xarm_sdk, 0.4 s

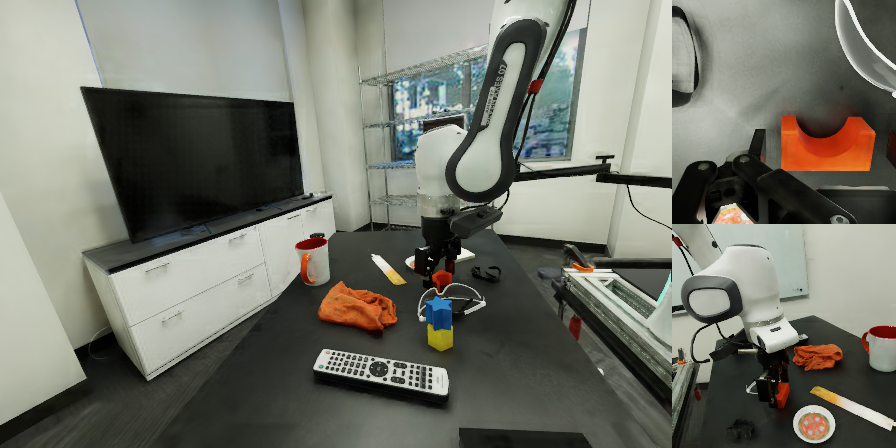R 372 -153 18, -1 1 -100, 61 79 0, 88. Camera 425 455 360, 28 -92 -28, -96 -25 -12
arm.set_servo_cartesian([372.3, -152.8, 17.9, 179.9, -0.5, 142.4])
arm.set_gripper_position(850)

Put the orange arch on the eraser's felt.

arm.set_servo_cartesian([372.5, -155.4, 17.3, 179.9, -0.2, 142.3])
arm.set_gripper_position(846)
